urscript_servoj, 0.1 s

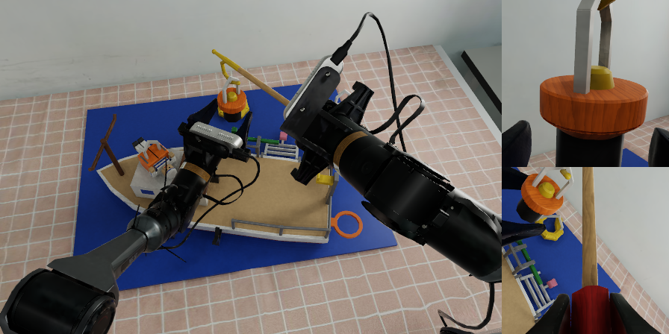R joints 47 75 -82 -41 55 3, 336 -124 369, 86 9 -51, 44 -64 63, 21. L joints -31 116 -69 7 -51 -7, 481 -29 236, 79 -60 12, -61 -79 -1, 67. Camera 14 24 779, 53 -10 -84, -19 -98 0
servoj([0.8123, 1.3074, -1.4260, -0.7240, 0.9521, 0.0449]) # right
rq_move(203) # right
servoj([-0.5331, 2.0166, -1.2105, 0.1245, -0.8978, -0.1189]) # left
rq_move(87) # left

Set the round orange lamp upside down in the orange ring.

rq_move(255) # right
servoj([-0.5336, 2.0250, -1.2306, 0.1118, -0.8733, -0.1100]) # left
